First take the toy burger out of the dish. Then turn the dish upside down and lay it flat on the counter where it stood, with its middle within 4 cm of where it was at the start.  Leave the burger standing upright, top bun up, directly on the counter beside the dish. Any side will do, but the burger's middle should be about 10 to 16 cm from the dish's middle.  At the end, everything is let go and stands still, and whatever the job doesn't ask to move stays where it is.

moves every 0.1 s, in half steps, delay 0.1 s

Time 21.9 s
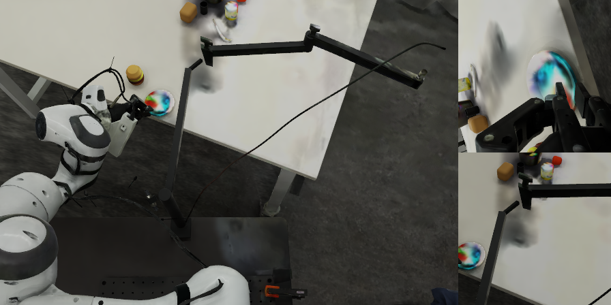C567 R435759395557567548449574457018e413656263

R497514516500492500500
R497514516500494500500
R499512515
R499510510
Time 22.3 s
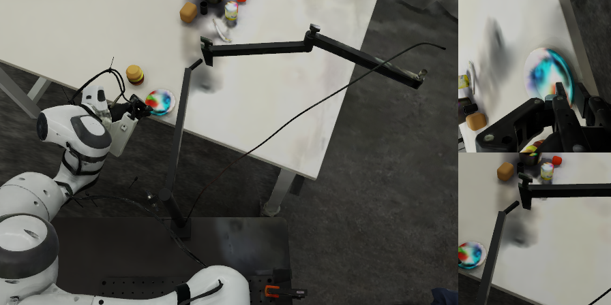C567 R435760396556567549449574456018e413657264

R497504508
R497500503
hold
hold
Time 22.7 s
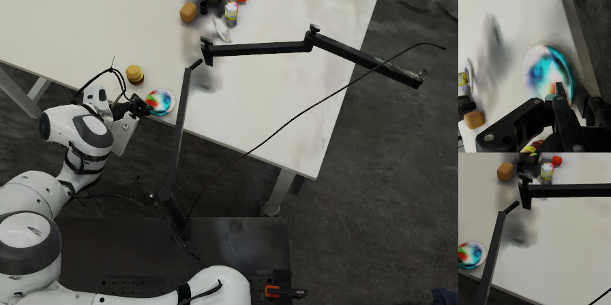C567 R435761397556567550450574456018e413658265

hold
R501498496
R501498496
R501498496
R503498497
R503498497
R501498496
R501498496500500500482
R503498497500500500482
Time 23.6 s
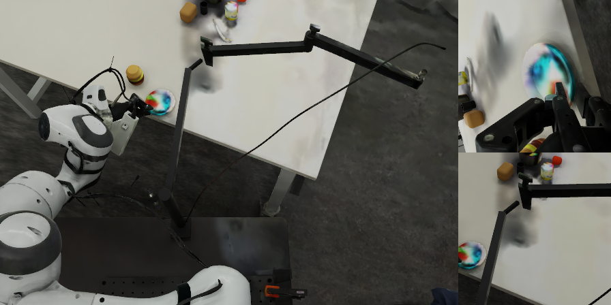C567 R435761397555567550450574456016e413658265

R503498497500500500484
R503498497500500500495
R501498496
R501498496
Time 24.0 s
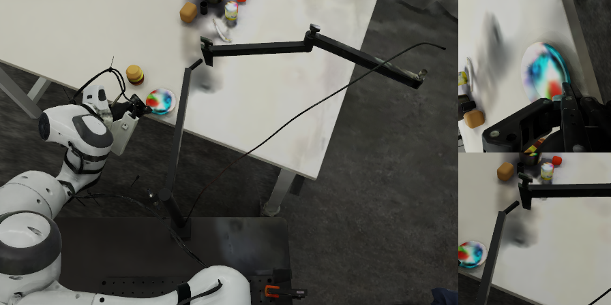C567 R435761397556567550450575456004e413658265

R501498496
R501498496
hold
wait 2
R497484501504498495497
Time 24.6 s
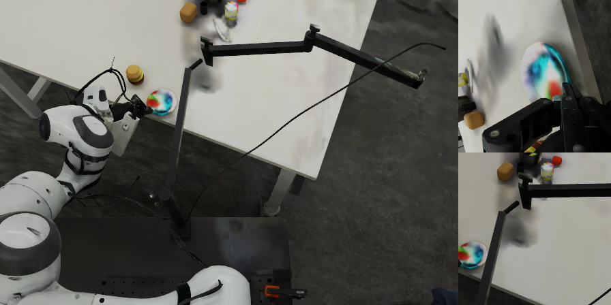C567 R435761396556567549450575456004e413657264

R499472504510496489497
R502462507501478471497
R506460508490462454497
R509460511473444434497
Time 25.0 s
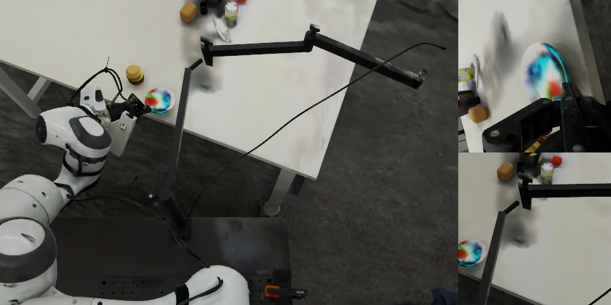C567 R435757396557562553461578451004e412657262

R513462517461434422497
R516462522453430413497
R515462526448428409497
R515462526444430408497
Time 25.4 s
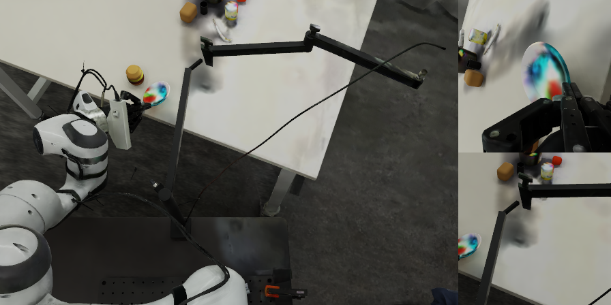C567 R436752397561551560513569429004e411657259

R513464525442432407497
R513466523438436406497
R512468521437438405497
R510470520434442407497
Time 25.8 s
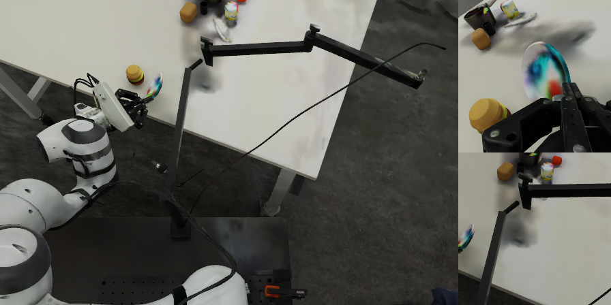C567 R439747400561541567563526427004e411656260

R511472523433444408497
R513476523431446410497
R513482523428448411497
R512488521426448410497
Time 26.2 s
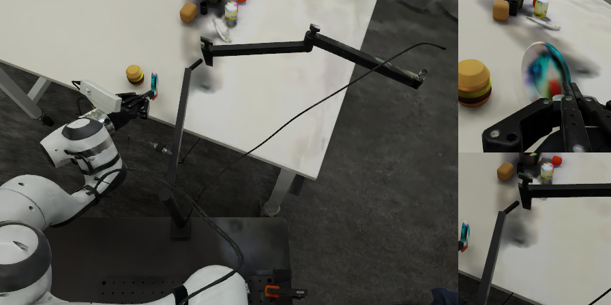C567 R440743402560535572580467450004e412653261

R510494520426450412497
R507498517426450412497
R505502516426450410497
R502504513432454419497
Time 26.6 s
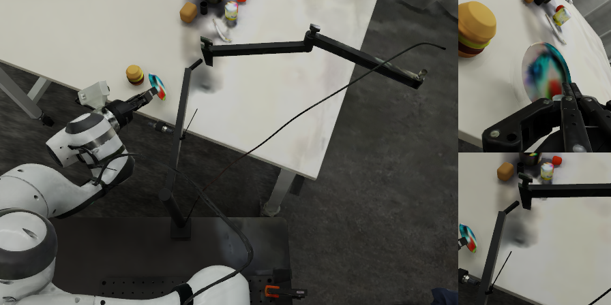C567 R442742404557534575560420491004e415648265

R501504511440458426497
R499504508452466440497
R499504508463474454497
R497508508476484471497
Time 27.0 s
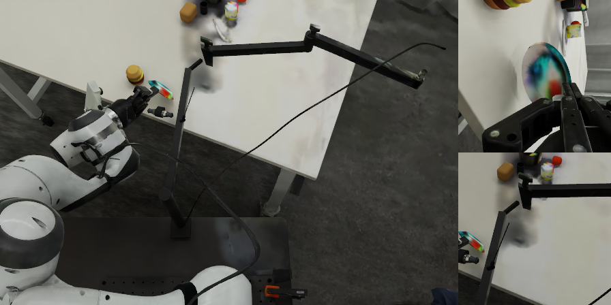C567 R442743404555535576528407523004e417645267

R497512508486492485497
R499512508494496494497
R499512510
R500508513
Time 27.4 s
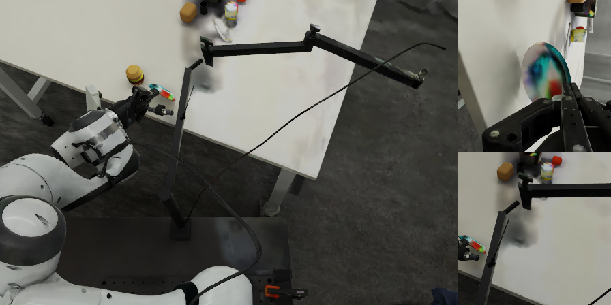C567 R442744403554536576522407529004e417645268

R500506513
R499504515
R499504515
R499504515
R499504515
R499504515
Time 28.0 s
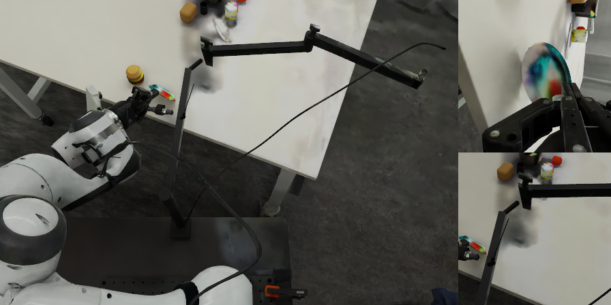C567 R442744404554536576521407530004e417645268

R499504510
R498504506
R497502501
R496502499
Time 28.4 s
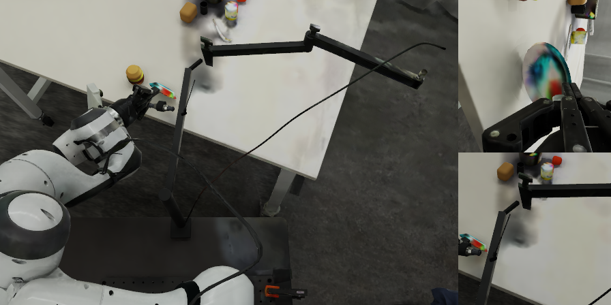C567 R443745405554536576521407530004e418645270

R497502497
R497502497
R499502497
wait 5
R499502497500500500524
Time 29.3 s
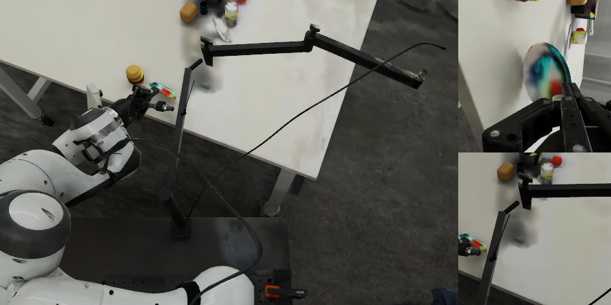C567 R442745405554536576521407529004e418645270

R499502497500500500524
R499500497500500500523
R504494501500500500513
R507490504
